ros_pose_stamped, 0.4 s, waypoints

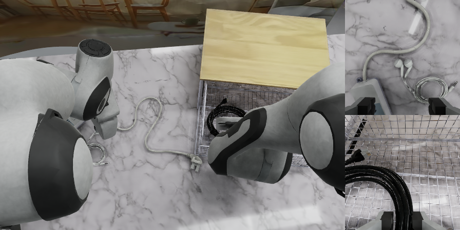R 492 -216 53, 41 0 -91, -10 -99 -5, 18. L 535 231 91, -12 23 -97, -89 -46 0, 56. Camera 87 40 960, 45 -4 -89, -9 -100 0
right_pose: {position: {x: 0.4917, y: -0.2164, z: 0.0534}, orientation: {x: -0.976, y: 0.055, z: -0.210, w: 0.014}}
right_gripper: {position: 0.0184}
left_pose: {position: {x: 0.5347, y: 0.2308, z: 0.0914}, orientation: {x: -0.848, y: 0.514, z: 0.110, w: 0.066}}
left_gripper: {position: 0.0560}

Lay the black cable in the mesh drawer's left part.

right_pose: {position: {x: 0.4918, y: -0.2162, z: 0.0534}, orientation: {x: -0.976, y: 0.057, z: -0.210, w: 0.015}}
right_gripper: {position: 0.0421}
left_pose: {position: {x: 0.5347, y: 0.2296, z: 0.0915}, orientation: {x: -0.848, y: 0.515, z: 0.110, w: 0.066}}
left_gripper: {position: 0.0564}
